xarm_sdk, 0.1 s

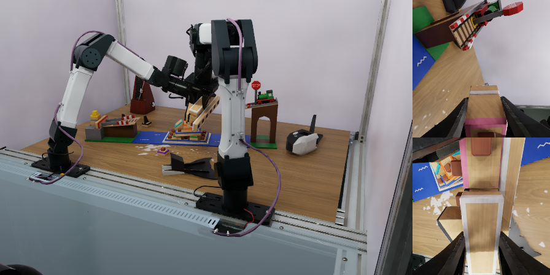R 275 -76 189, 23 22 -95, 3 -98 -22, 31. L 382 -72 178, 3 -97 -24, -25 -24 94, 31. Camera -722 -550 503, 85 38 -37, 41 -91 0
right.set_servo_cartesian([275.2, -75.7, 189.1, -167.0, -13.5, -1.4])
right.set_gripper_position(291)
left.set_servo_cartesian([381.8, -71.9, 178.1, 104.4, -14.3, -1.7])
left.set_gripper_position(297)

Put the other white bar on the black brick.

right.set_servo_cartesian([274.5, -75.8, 179.0, -167.3, -13.4, -0.9])
right.set_gripper_position(179)
left.set_servo_cartesian([375.7, -75.9, 193.8, 102.5, -14.2, -2.7])
left.set_gripper_position(173)
